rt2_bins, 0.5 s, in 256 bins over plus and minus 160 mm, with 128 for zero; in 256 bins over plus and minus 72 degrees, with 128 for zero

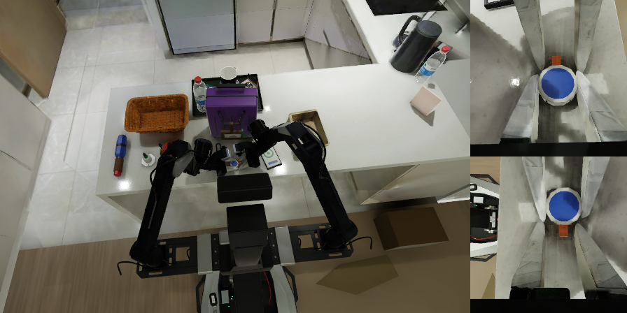R 361 -23 12, -6 60 -80, 100 9 -1, 29. L 362 6 10, 8 -86 -50, -100 -9 -1, 35. Camera -141 27 1065, 46 -3 -89, -10 -100 -2

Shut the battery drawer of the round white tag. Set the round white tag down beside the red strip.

0 131 101 168 129 128 124 174 129 126 141 128 128 128 255
